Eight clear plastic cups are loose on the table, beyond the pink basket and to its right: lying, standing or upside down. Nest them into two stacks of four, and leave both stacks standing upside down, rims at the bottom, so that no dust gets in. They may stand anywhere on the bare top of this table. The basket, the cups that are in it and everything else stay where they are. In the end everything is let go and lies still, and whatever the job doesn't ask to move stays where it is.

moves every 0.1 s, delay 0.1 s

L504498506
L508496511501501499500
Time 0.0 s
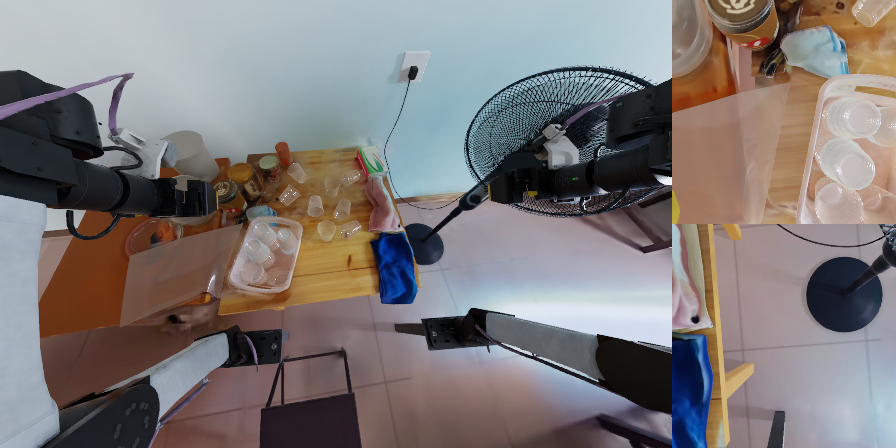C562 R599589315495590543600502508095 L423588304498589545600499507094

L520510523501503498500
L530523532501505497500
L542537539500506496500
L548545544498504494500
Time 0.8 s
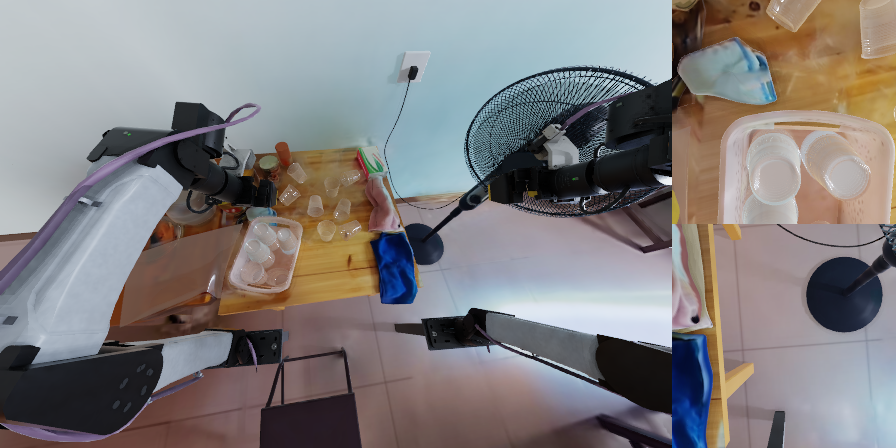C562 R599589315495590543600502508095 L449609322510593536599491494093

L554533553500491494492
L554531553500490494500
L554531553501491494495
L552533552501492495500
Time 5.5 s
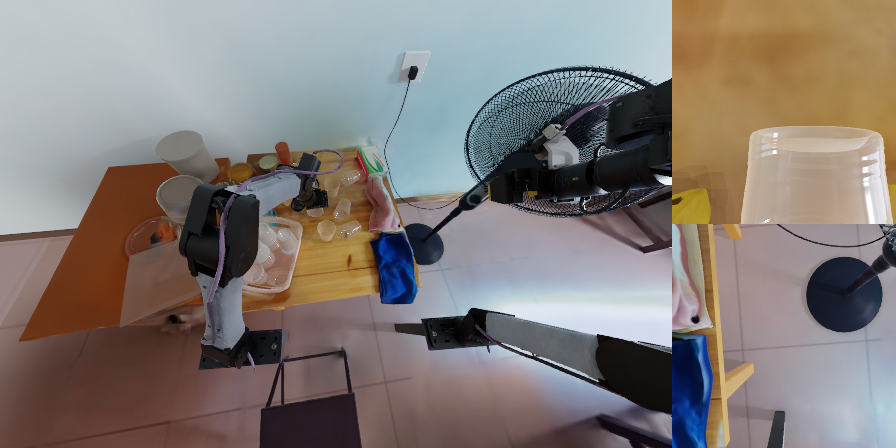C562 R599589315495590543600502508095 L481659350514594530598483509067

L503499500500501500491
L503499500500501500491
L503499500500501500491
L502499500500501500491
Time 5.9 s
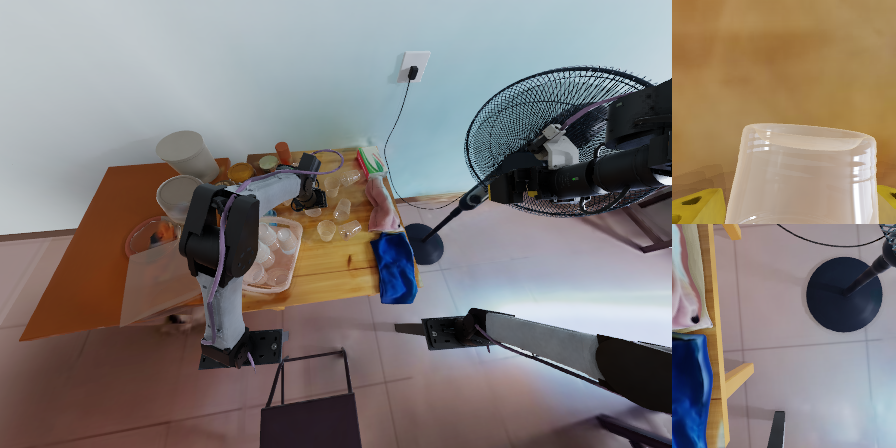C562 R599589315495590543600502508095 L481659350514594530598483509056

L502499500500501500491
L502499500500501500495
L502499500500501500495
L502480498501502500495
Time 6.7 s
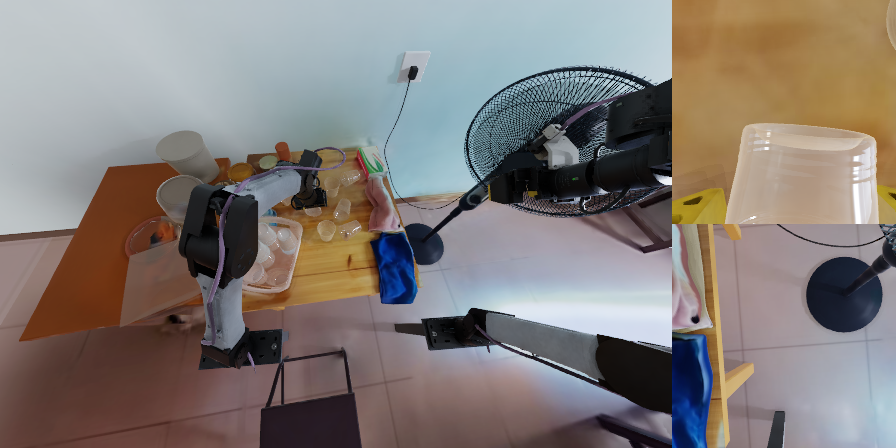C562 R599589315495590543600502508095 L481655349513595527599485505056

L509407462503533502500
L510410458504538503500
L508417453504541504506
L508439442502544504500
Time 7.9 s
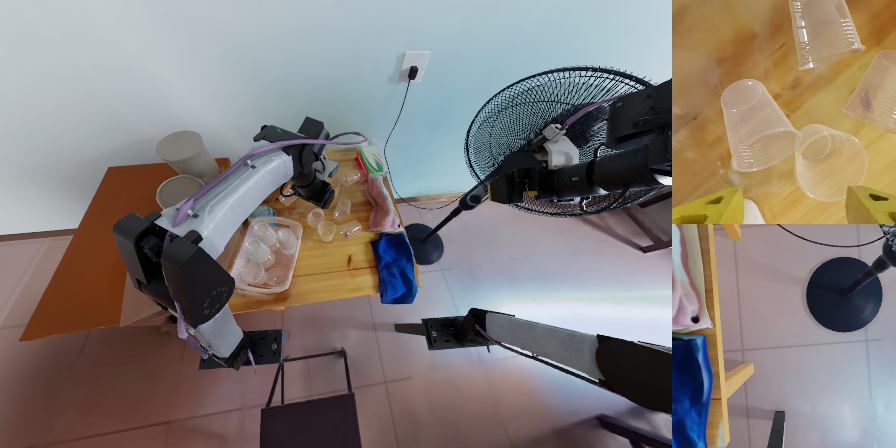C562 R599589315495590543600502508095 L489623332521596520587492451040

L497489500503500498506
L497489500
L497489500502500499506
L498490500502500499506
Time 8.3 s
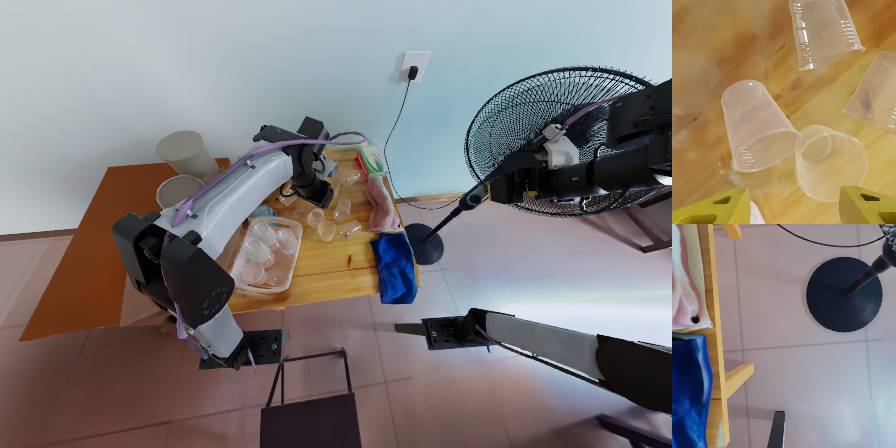C562 R599589315495590543600502508095 L488622332521596521587492451035

L499492500
L499494500501500499506
L499494500
L499494500501500499506
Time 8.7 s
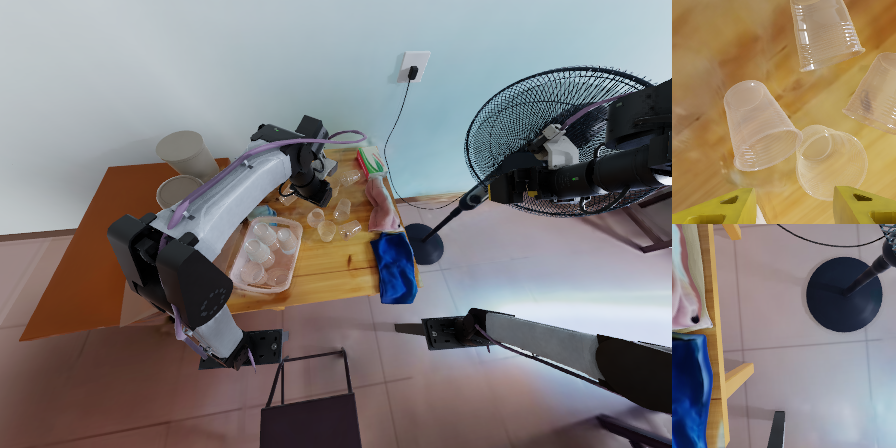C562 R599589315495590543600502508095 L488622332521595521587492451030

L499494500501500499506
L499494500
L500494500501500499506
L500495499
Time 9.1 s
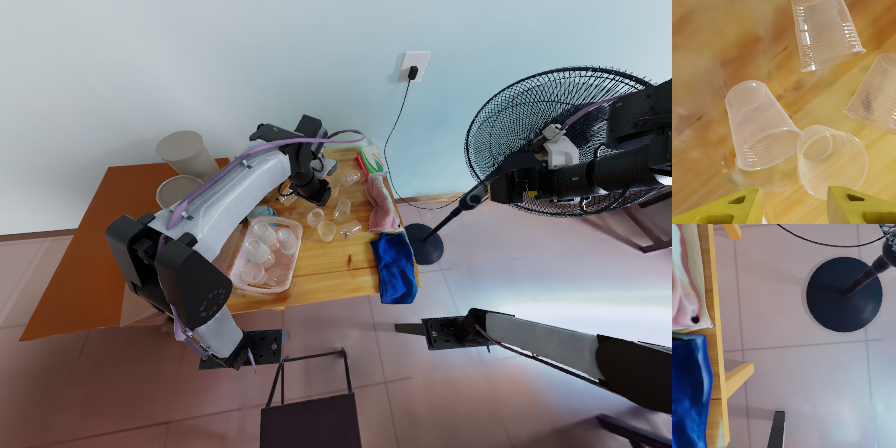C562 R599589315495590543600502508095 L488621332521595522587492452025

L501497499500501499506
L501498499500501500506
hold
L501499500500501500506
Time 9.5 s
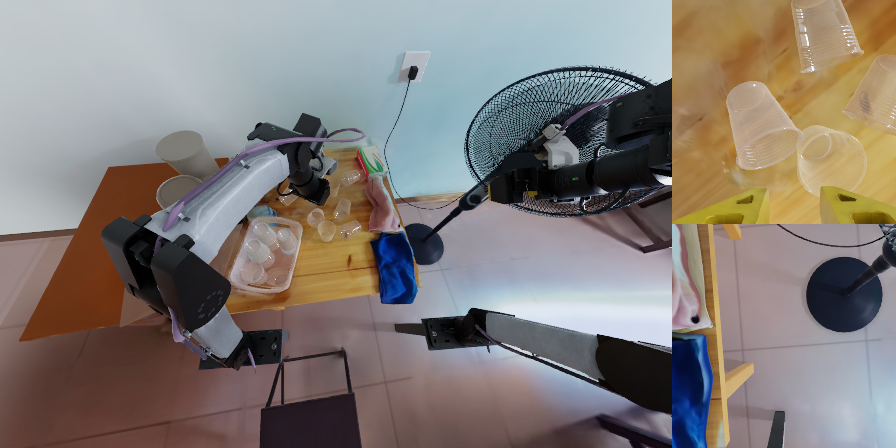C562 R599589315495590543600502508095 L488621332522595522587492451020

hold
L501499499500500500506
L501499499500500500506
L501499500500500500506
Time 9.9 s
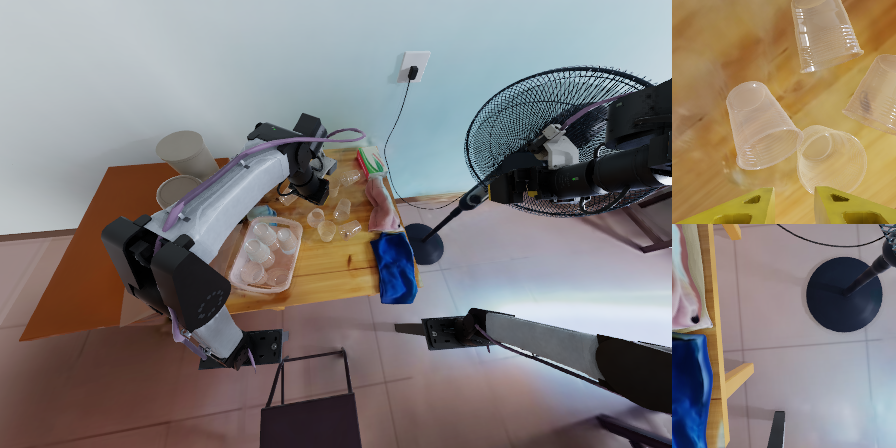C562 R599589315495590543600502508095 L488621332522595522587492451015

L501499500500500500506
L501499500500500500506
L501499500500500500506
L501499499500500500506
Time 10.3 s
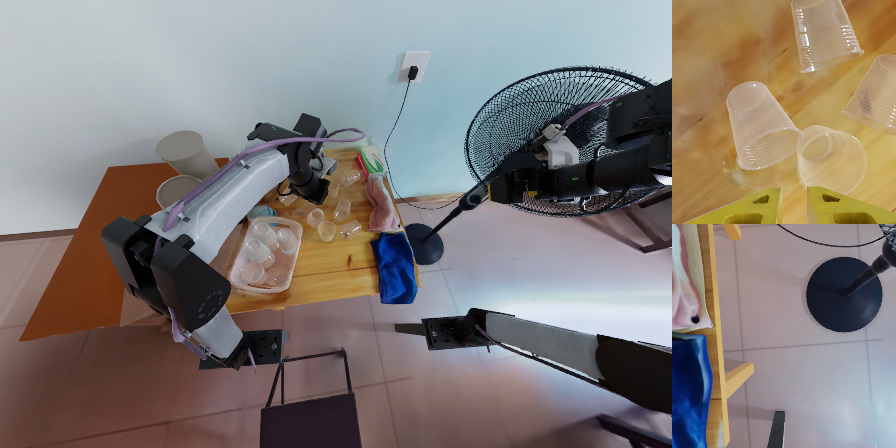C562 R599589315495590543600502508095 L488621332522595522587492451009

L501499500500500500506
L501499499500500500506
L501499499500500500506
L501499500500500500506
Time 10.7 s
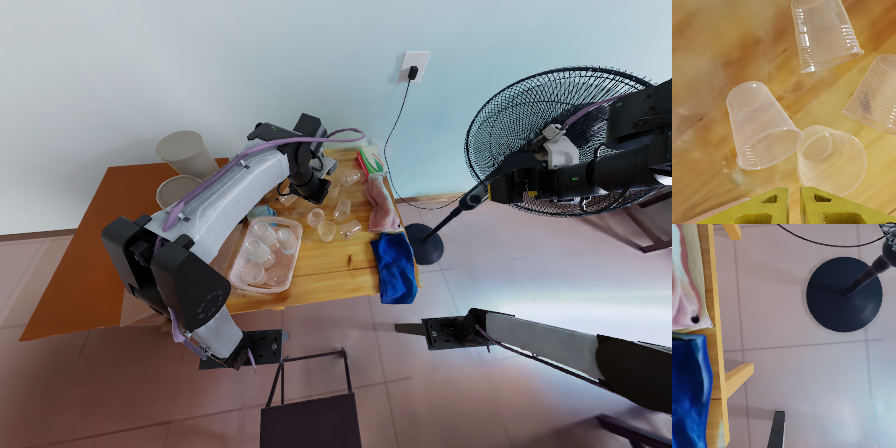C562 R599589315495590543600502508095 L488621332522595522587492451003

L501499500500500500506
L501499499500500500506
L501499500500500500506
hold
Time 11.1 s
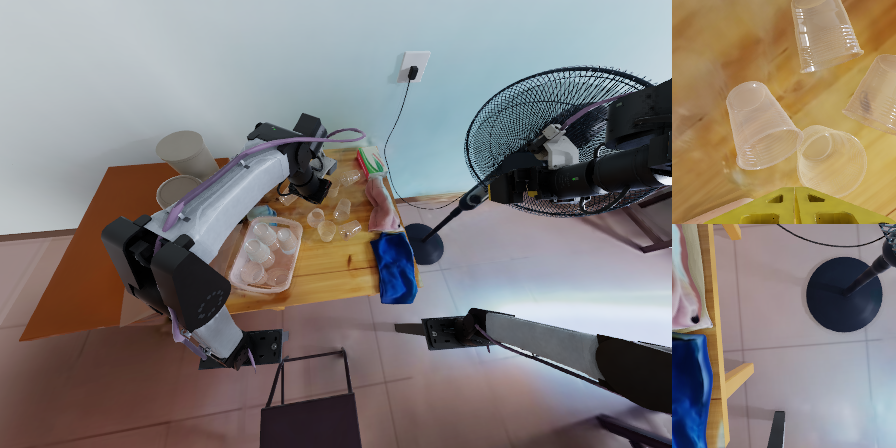C562 R599589315495590543600502508095 L488621332522595522587492451000

L498502501495496499500
L496504502490491497500
L493515505481481496514
L490531508472474495508
L490547509464468496540
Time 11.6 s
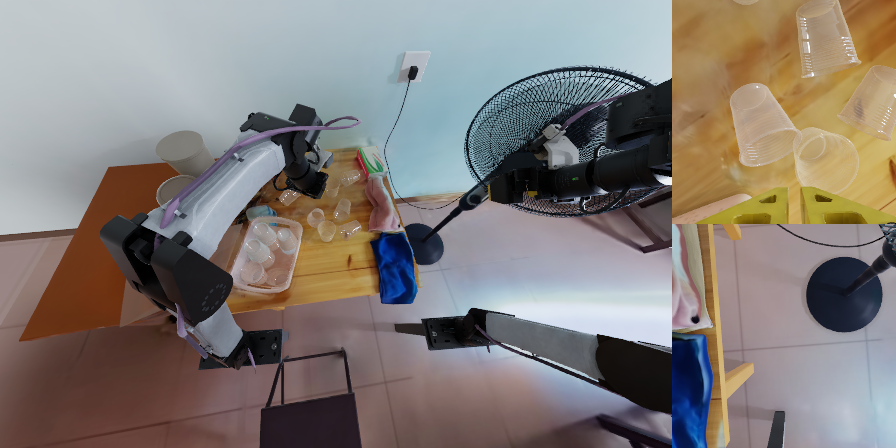C562 R599589315495590543600502508095 L486618334524595520591486460007

L490551507460464496539
L492547505464466496540
L495542502468469497524
L499537496475478498514
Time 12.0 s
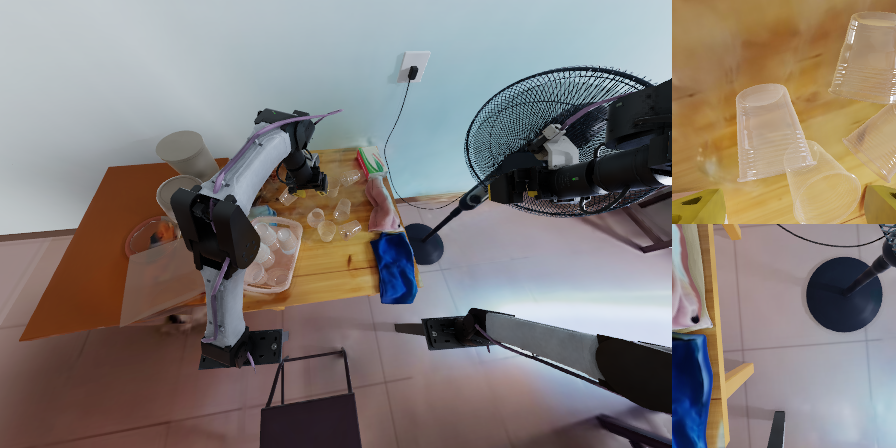C562 R599589315495590543600502508095 L483630342526597500597474497061

L504534494481485499500
L506527490487492499500
L506519492492496499500
L505517493493498500500
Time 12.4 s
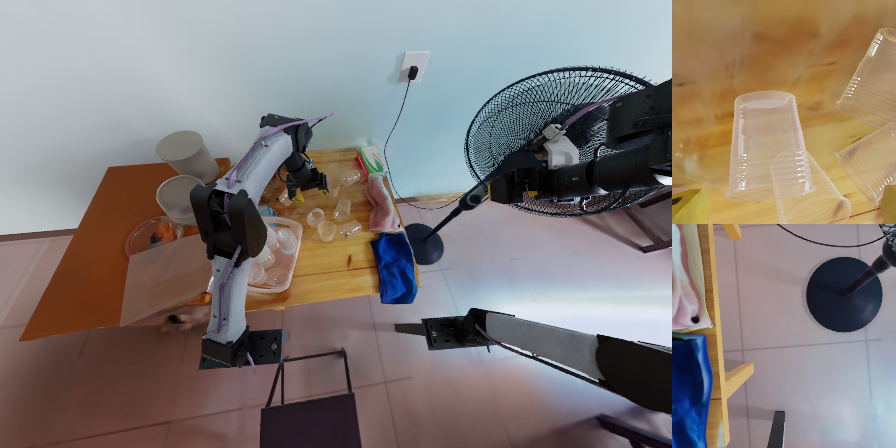C562 R599589315495590543600502508095 L483636342529595492595473514070

L504514494494498500500
L504512494495498501500
L503513494495499501500
L503513494495499501500
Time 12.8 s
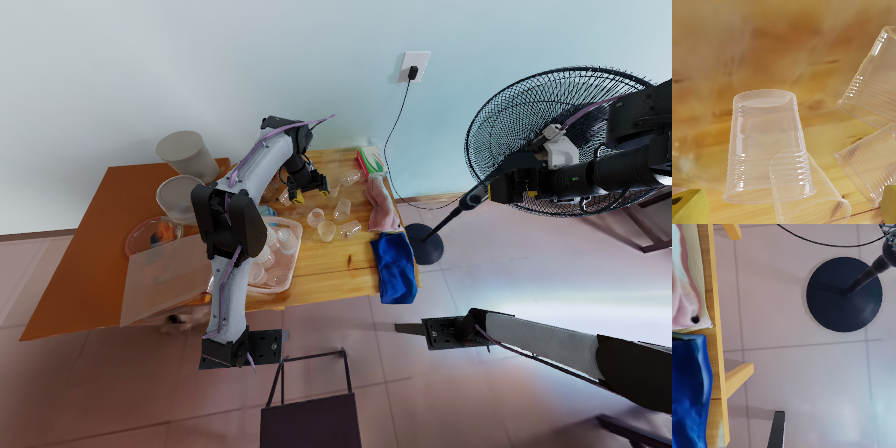C562 R599589315495590543600502508095 L483637342529595491595472515070

L502512494494499501500
L503512493494499501500
L503512493494499501500
L503512494495499501500
L503512494495499501500
L503512494495499501500
L502512493495499501500
L502512493494500501500
L502512493494500501500
L503511493495500501500
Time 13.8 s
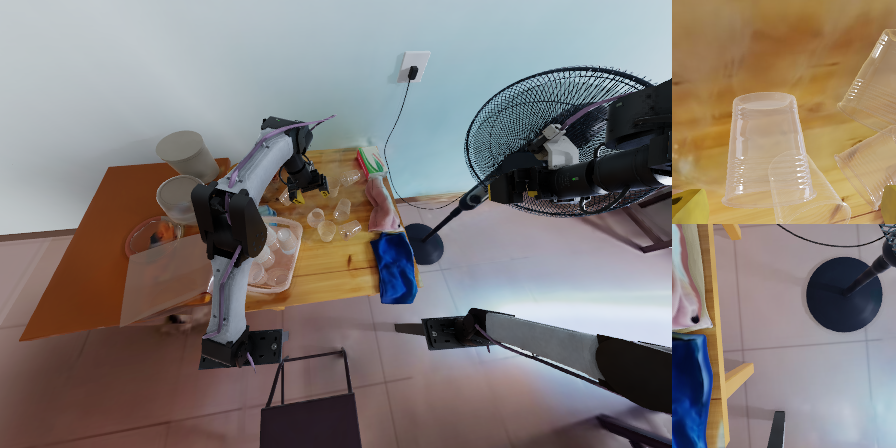C562 R599589315495590543600502508095 L483637342529595491595472515070

L503511494495499501500
L503511494495499501500
L503511494495499501500
L503511494495500501500
L502511494495500501500
L502511494495500501500
L503511494495500501500
L503511494495499501500
L503511494495499501500
L503511494495499501500
L505516491495499501500
L507521488494499501500
L508536483492499502500
L510543481492499502500
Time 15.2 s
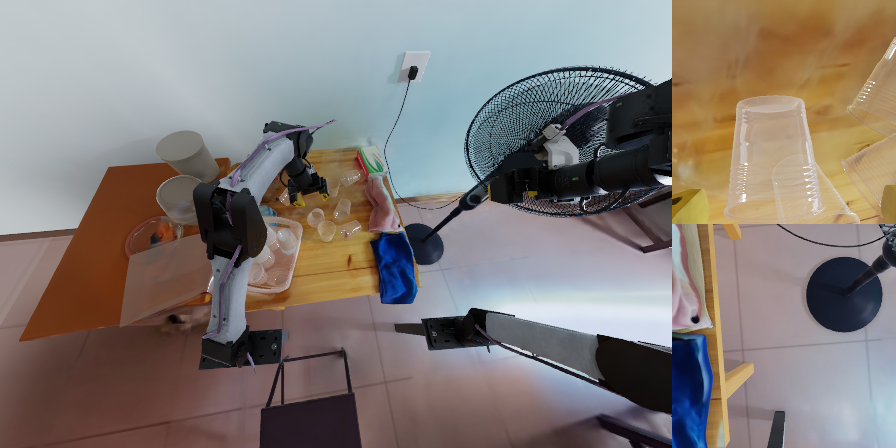C562 R599589315495590543600502508095 L483642341528595489595474517070

L511552481492499502500
L510556484492499502500
L509545491495499501500
L507536494496498500500
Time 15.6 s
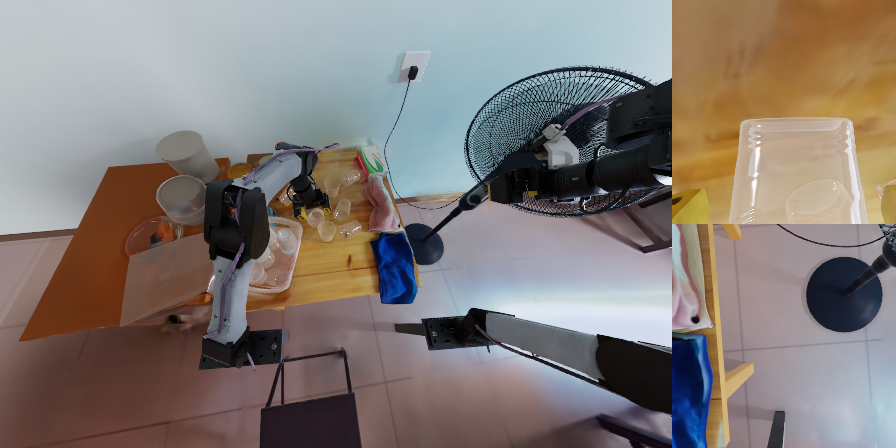C562 R599589315495590543600502508095 L485655336526595483596477518070

L506532493495498500500
L504530490494499501500
L504525490493499501495
L503523488493500502495
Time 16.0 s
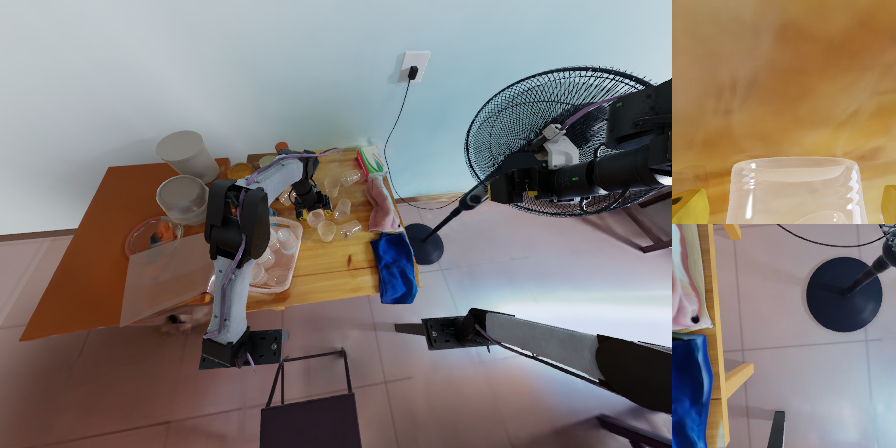C562 R599589315495590543600502508095 L485658337528595485595475518069

L503522487492500502491
L502521487492500502491
L502521486492500502491
L502521486492500502491
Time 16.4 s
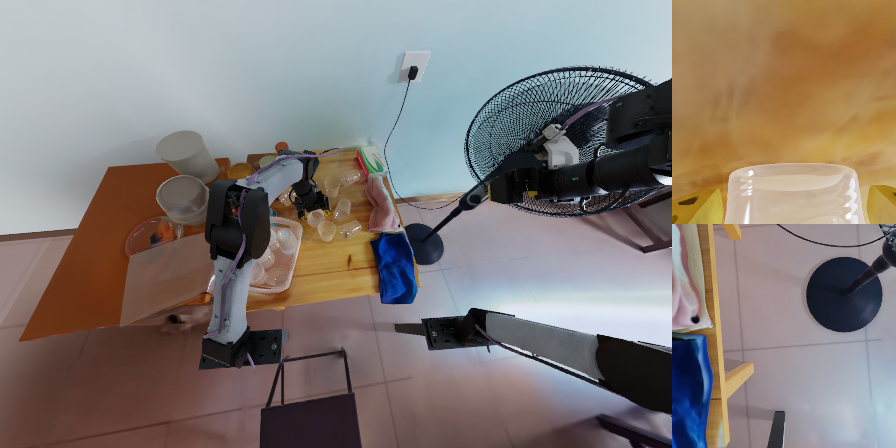C562 R599589315495590543600502508095 L486659338528595486595475518057

L502521486492500502491
L502521486492500502491
L502521486492499502491
L502521486492500502495
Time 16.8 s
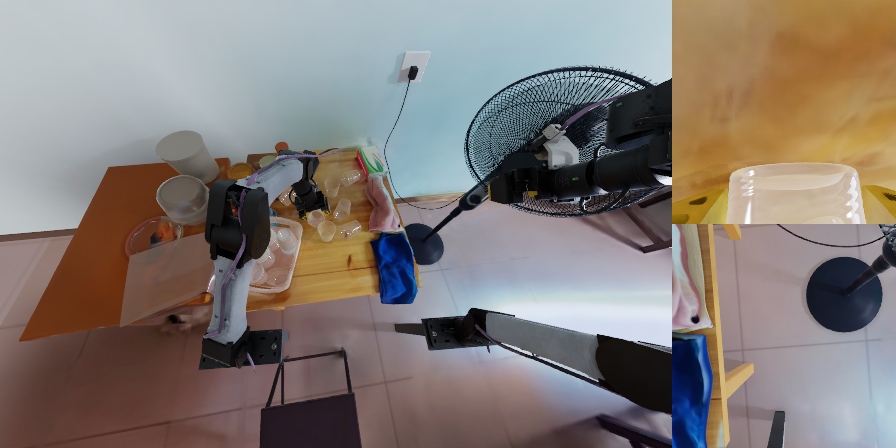C562 R599589315495590543600502508095 L486659338528595486595475519052

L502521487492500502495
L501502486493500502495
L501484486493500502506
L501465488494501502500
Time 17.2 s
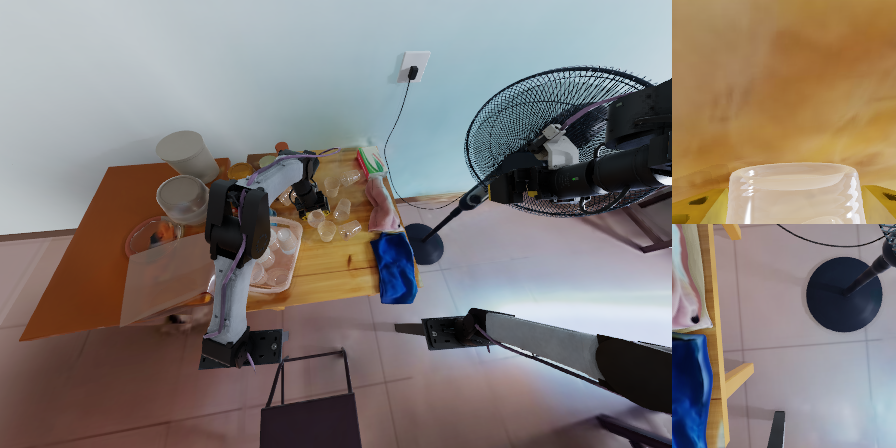C562 R599589315495590543600502508095 L486659337528595485595475519052

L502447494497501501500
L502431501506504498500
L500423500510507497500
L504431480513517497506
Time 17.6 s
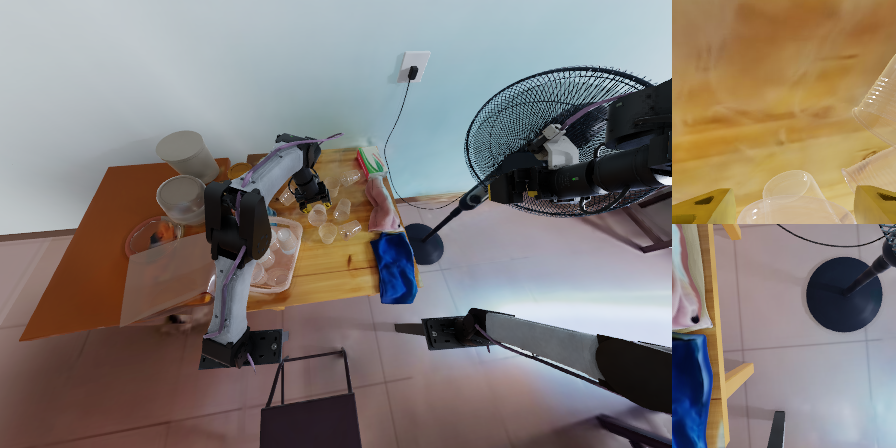C562 R599589315495590543600502508095 L487646338528595486595474518048

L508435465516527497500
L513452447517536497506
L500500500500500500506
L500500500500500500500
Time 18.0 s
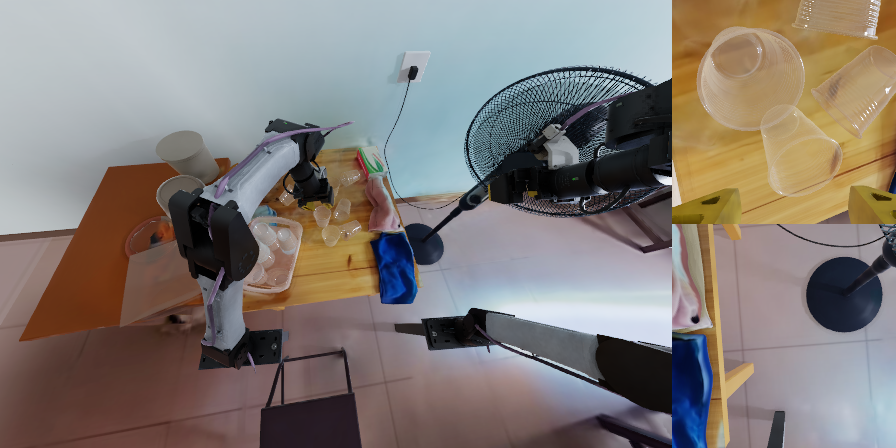C562 R599589315495590543600502508095 L491629327529595489595470494042

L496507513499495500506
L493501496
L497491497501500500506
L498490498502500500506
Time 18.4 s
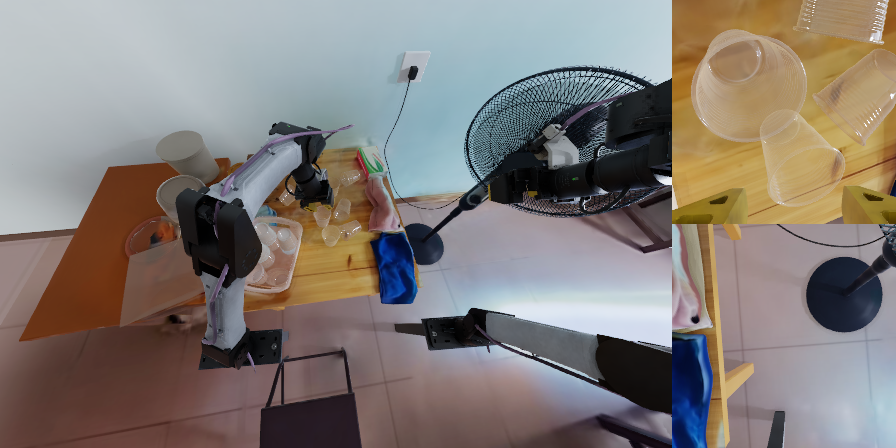C562 R599589315495590543600502508095 L491633330529595489595470497037

L498490498502500500506
L498490498502500500506
L497490498502500500506
L497490498502500500506
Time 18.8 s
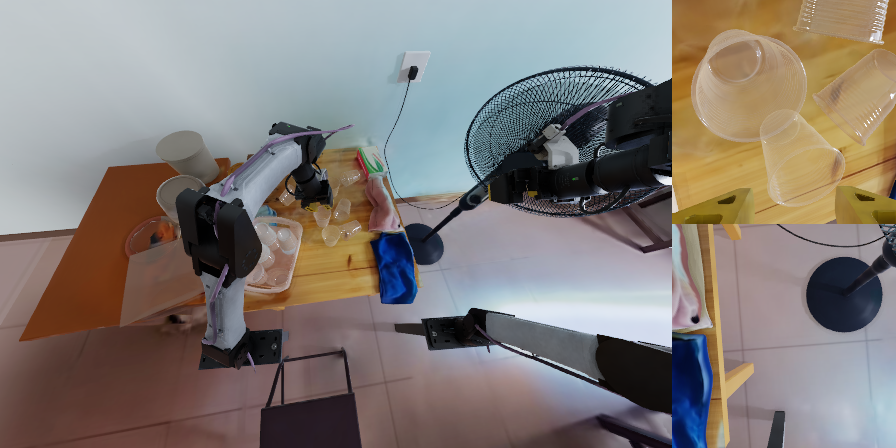C562 R599589315495590543600502508095 L491633330529595489595470497032

L498490498502500500506
L498490498502500500506
L498490499502500500506
L498490499502500500506
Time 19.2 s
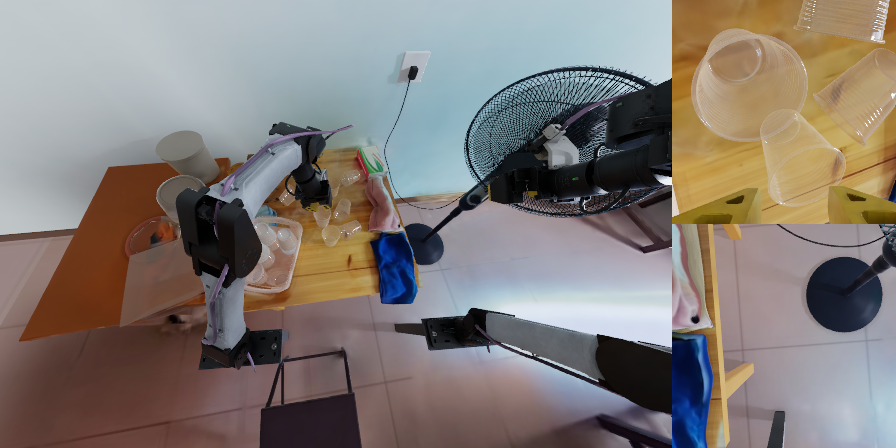C562 R599589315495590543600502508095 L491633330529595488595470497026

L498490499502500500506
L498490499502500500506
L498490499502500500506
L498490499502500500506
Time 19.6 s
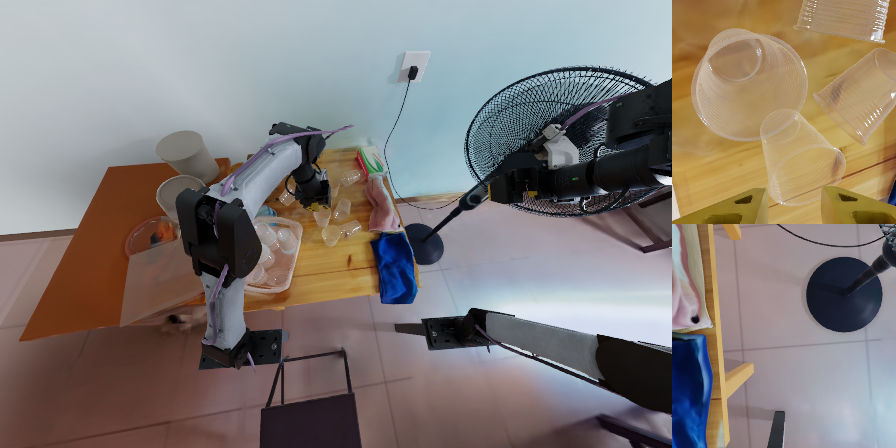C562 R599589315495590543600502508095 L490633330529595488595470497020

L498492499502500500506
L499495500501500500506
L499499500500500500506
L499502500500500501506
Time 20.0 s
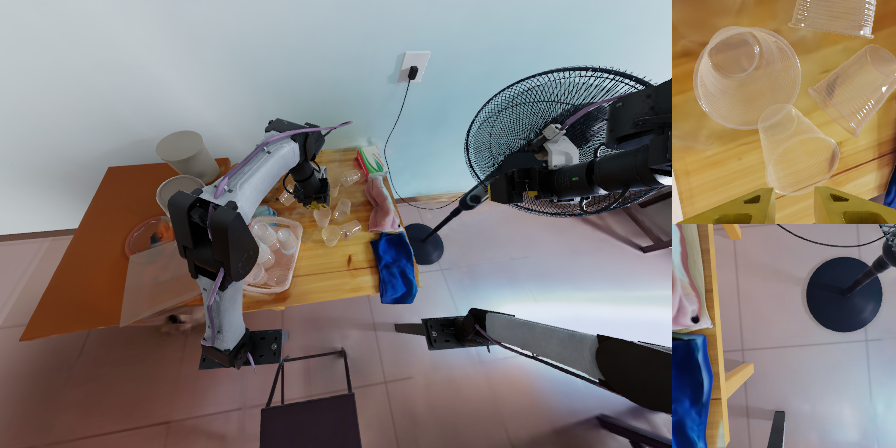C562 R599589315495590543600502508095 L490630329530595490595470496015

L500502501500500501506
L500502501500500500506
L500502501500500500506
L500502501500500500506
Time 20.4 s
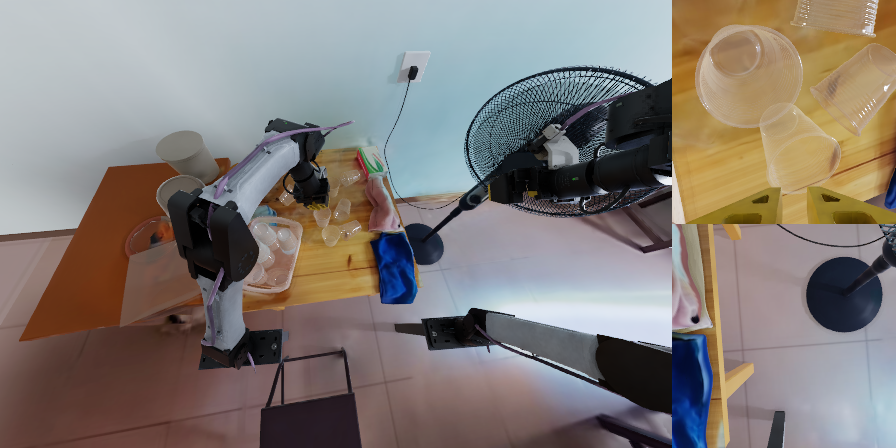C562 R599589315495590543600502508095 L490630329529595490595470496009

L501502501500500500506
L500502501500500500506
L500502501500500500506
L500502501500500500506
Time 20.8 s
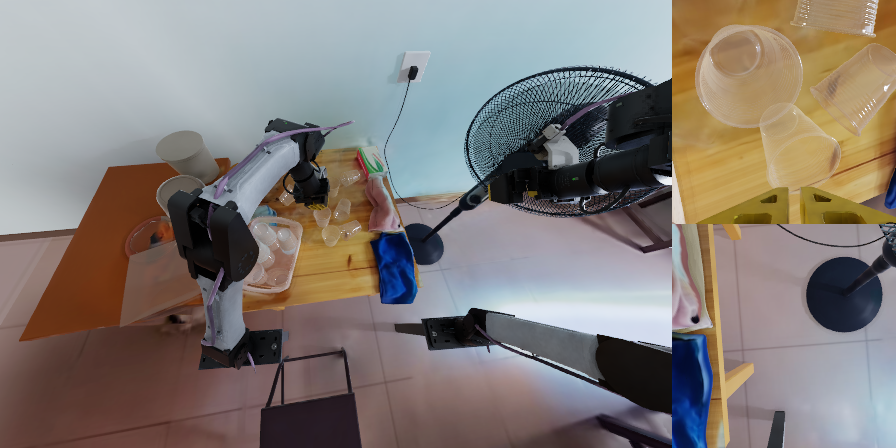C562 R599589315495590543600502508095 L490630329529595490595470496003

L501502501500500500506
L501502501500500500506
L500502501500500500506
L500502501
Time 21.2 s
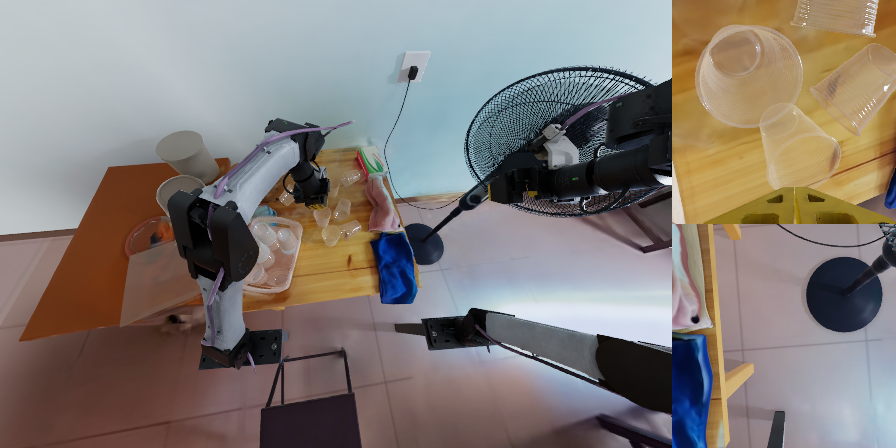C562 R599589315495590543600502508095 L490630329529595490595470496000

L501503505501502504500
L502504510503504508500
L515510525512508514514
L528522536519513520508
L538535538524515525540
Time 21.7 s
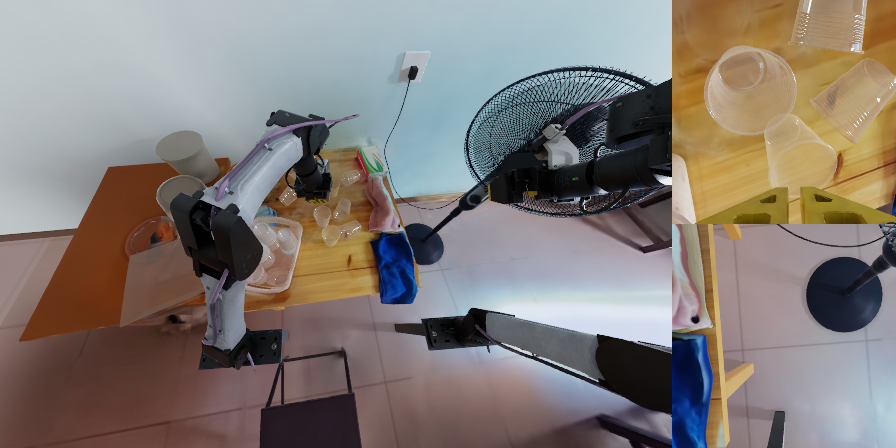C562 R599589315495590543600502508095 L492626333523597498597477490007

L542539540527516528540
L538536540528512525540
L535532544528509521529
L518532533520505515519
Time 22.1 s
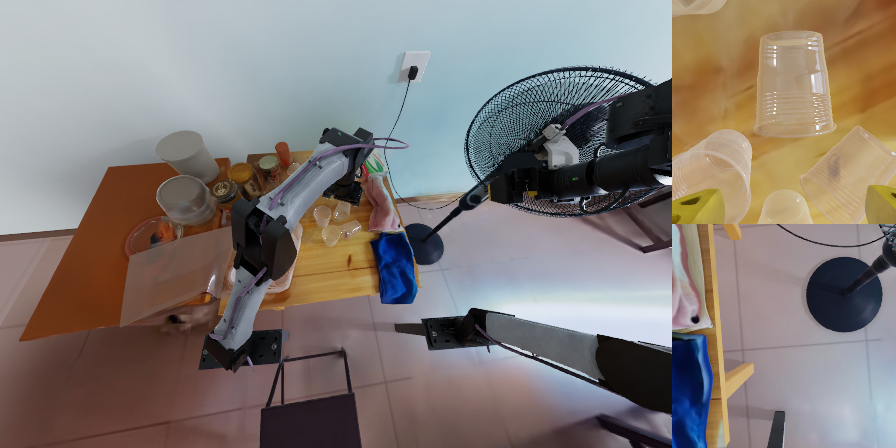C562 R599589315495590543600502508095 L508634340502598519595504470063

L505534525513502512506
L495528516507500508500
L494522512504499505500
L497515510503500503500
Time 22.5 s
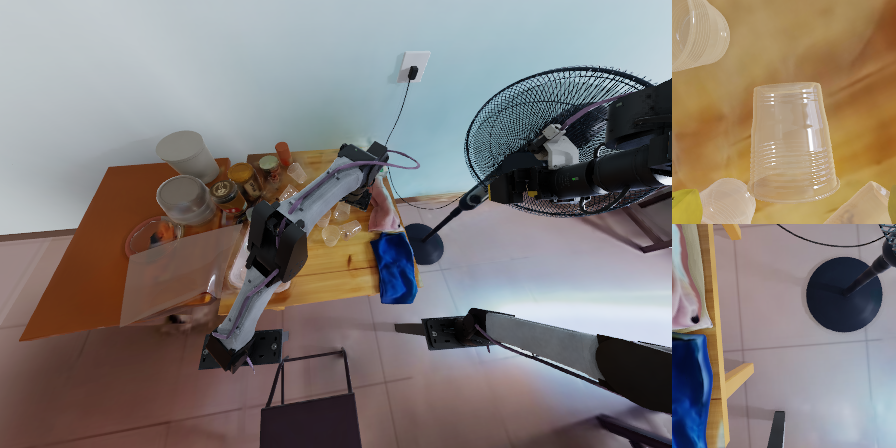C562 R599589315495590543600502508095 L511641344493595530593517468075

L499510510503500501500
L499508509
L498509508
L498508507
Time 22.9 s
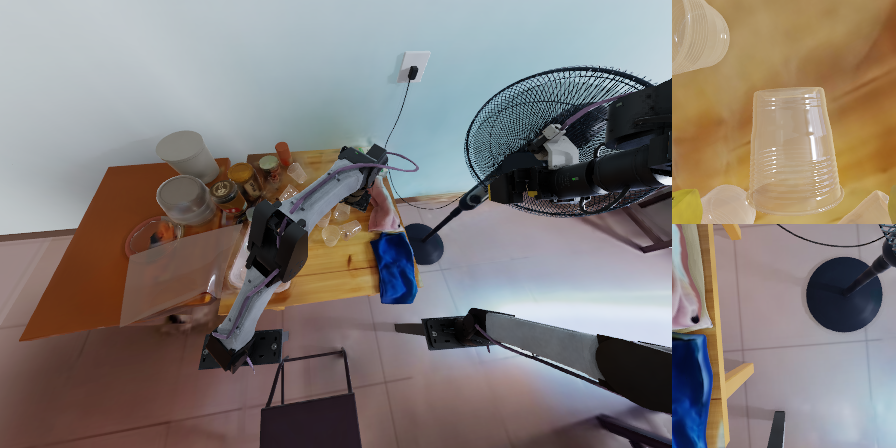C562 R599589315495590543600502508095 L511642344493595531593518468075

L498508507
L498507507
L498506507
L498506507
L498506507
L498506507
L498506507
L498506507
L498506507
L498506507
L498506506
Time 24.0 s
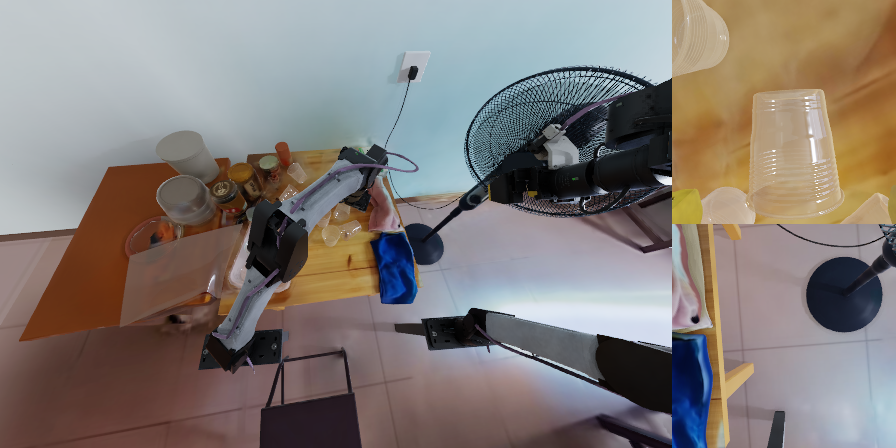C562 R599589315495590543600502508095 L511642345493595532593518468075

L498507505
L497507503
L498507502
L498507500
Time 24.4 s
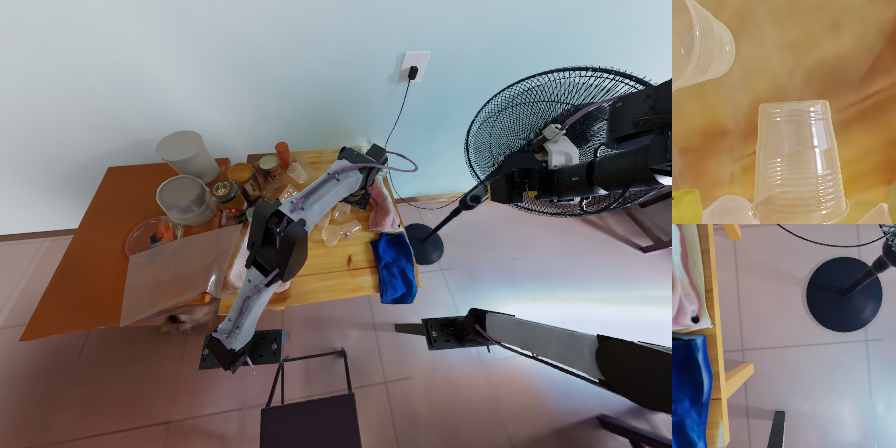C562 R599589315495590543600502508095 L511642346493594534593519468075

L499507500
L499507500
L499506500
L499506500
L499506500
L496521501497498503500
L492537502495497504500
L491550503494496504500
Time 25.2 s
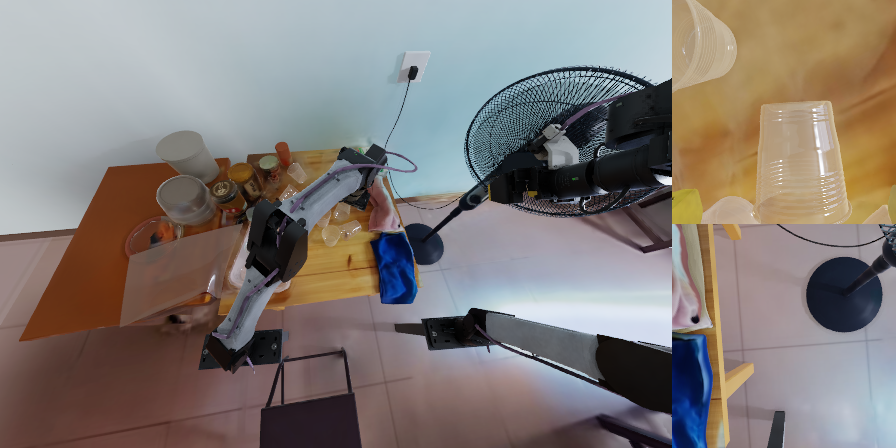C562 R599589315495590543600502508095 L510643346492594534593519468075

L489558504494495504500
L493552503496496503500
L497541504498497501500
L501529504
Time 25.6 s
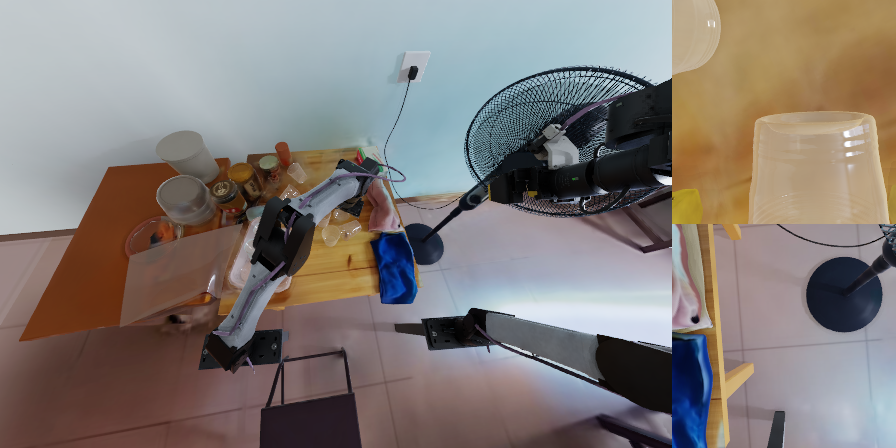C562 R599589315495590543600502508095 L507657347487595528593522469075

L502522503
L501519502
L499519500499499500500
L499517499499499500495
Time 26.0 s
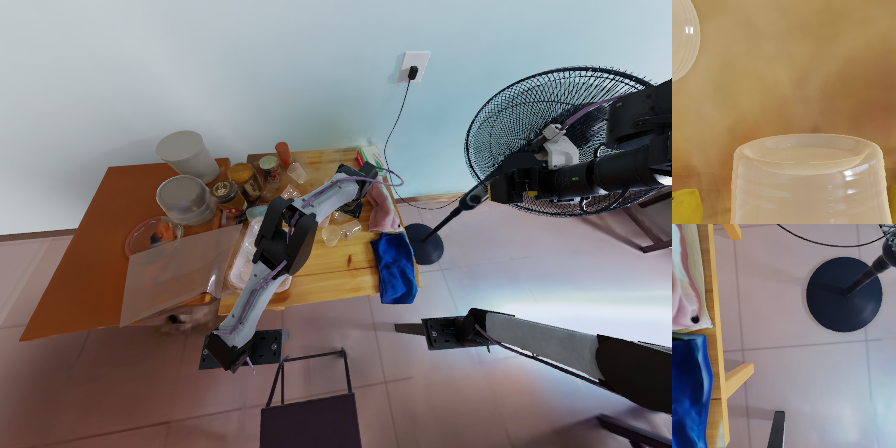C562 R599589315495590543600502508095 L507661348488595529593521470075

L499517499499499500495
L498517499498499501491
L497517498498499501491
L496516497497499502491
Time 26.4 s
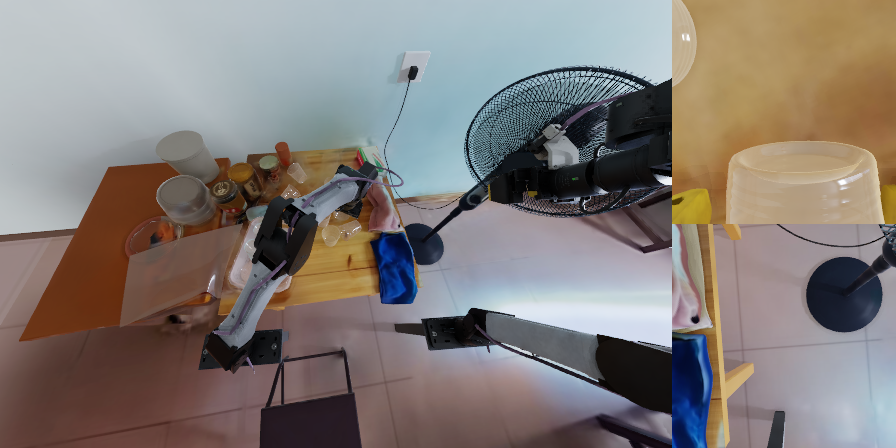C562 R599589315495590543600502508095 L508661349489595530593520470066

L496516497497499502491
L495515496497499502491
L496515496497499502491
L496515496497499502491
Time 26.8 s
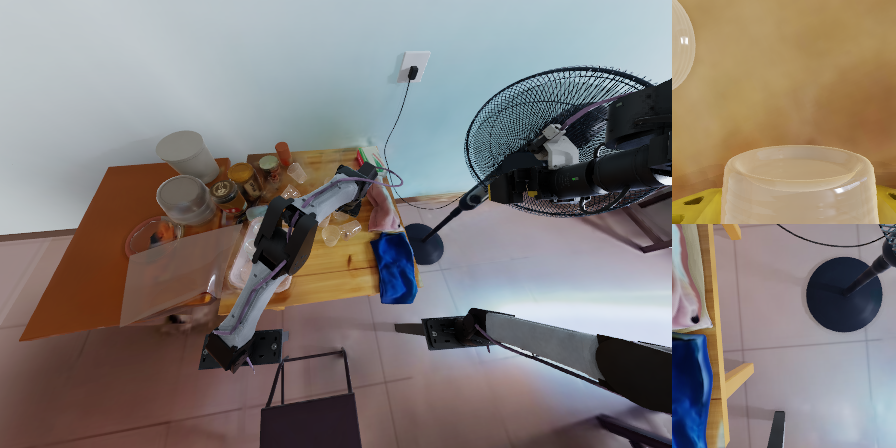C562 R599589315495590543600502508095 L508661349489595531593520470055

L496515496497499502495
L496515495497499502495
L497502497498499502495
L497490498499499501506
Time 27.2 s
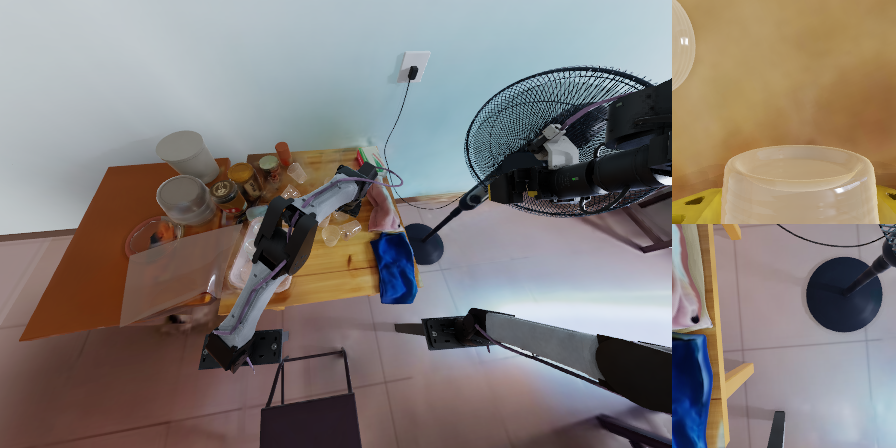C562 R599589315495590543600502508095 L508661349490595531593520470054

L499483498500499500500
L502476499501500499500
L504476500502500498500
L506477501503501497500
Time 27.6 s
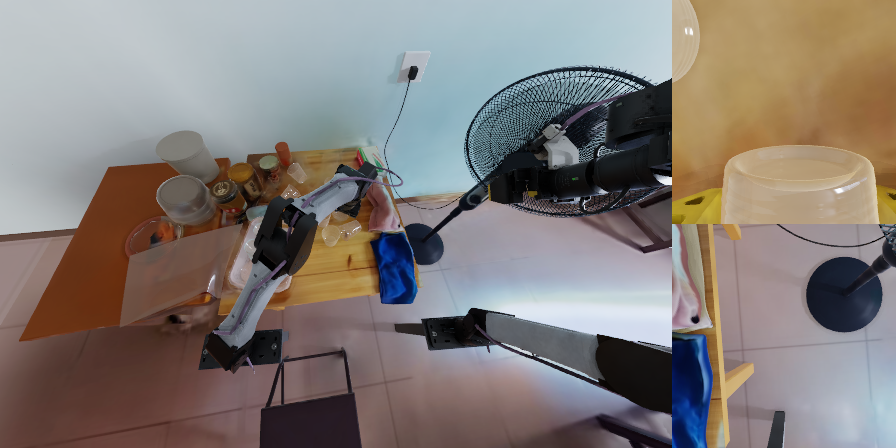C562 R599589315495590543600502508095 L507661348488595530593521470054

L506479500503501497500
L506479500503501497500
L505481500503500498500
L505483500
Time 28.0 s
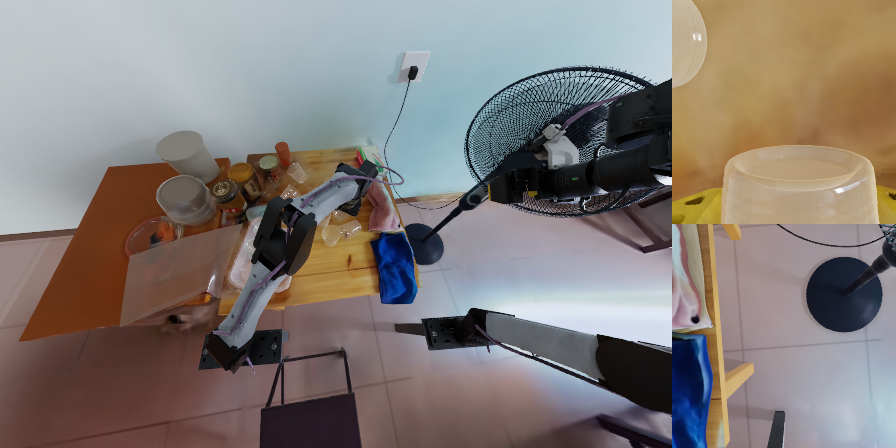C562 R599589315495590543600502508095 L508659349489595530593521470054

L505484499
L505485499
L505485499
L505485499
L505485499
L505485499
L505485499
L504485500
L503488500
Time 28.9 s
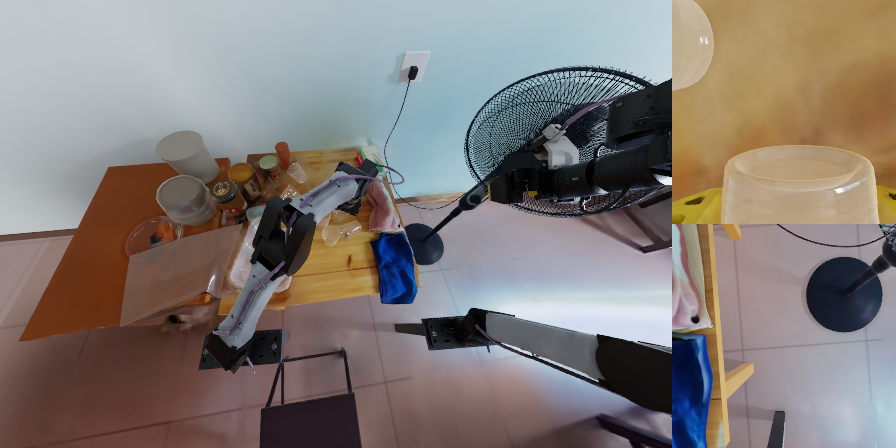C562 R599589315495590543600502508095 L508658349489594531593521470054

L502492500
L502496500
L502497500
L503497500
